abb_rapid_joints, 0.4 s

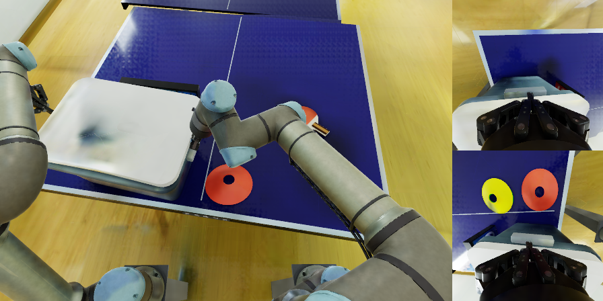R joints 116 -87 101 -125 -80 -49, 445 117 280, 22 31 -92, -96 24 -15, 0. L joints 118 -61 60 -83 -110 134, 574 654 277, 7 -35 -94, 96 -22 15, 0. Camera -3 5 979, 50 1 -87, 0 -100 -1
T_ROB_R: MoveAbsJ [116.2,-87.2,101.4,-125.0,-79.6,-49.0], vmax, fine, tool0;
T_ROB_R: g_MoveTo 0.4;
T_ROB_L: MoveAbsJ [117.7,-60.8,59.9,-83.1,-109.9,134.2], vmax, fine, tool0;
T_ROB_L: g_MoveTo 0.0;

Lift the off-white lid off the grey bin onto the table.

T_ROB_R: MoveAbsJ [116.3,-88.0,98.6,-121.5,-79.3,-49.1], vmax, fine, tool0;
T_ROB_R: g_MoveTo 0.0;
T_ROB_L: MoveAbsJ [117.5,-60.6,56.1,-79.1,-110.2,134.1], vmax, fine, tool0;
T_ROB_L: g_MoveTo 0.1;
